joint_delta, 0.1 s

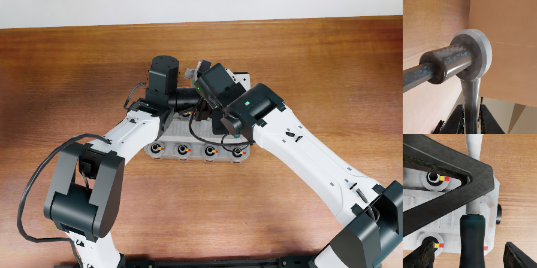R joints 37 100 90 -63 16 35, 337 -51 182, 38 -5 -92, -2 -100 5, 53. L joints -21 111 67 16 62 -69, 390 -51 177, 9 -97 -22, 11 -21 97, 11. Camera 34 25 892, 35 0 -94, -3 -100 -1

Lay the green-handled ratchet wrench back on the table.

R498500496504499495501 L500500500500500500489
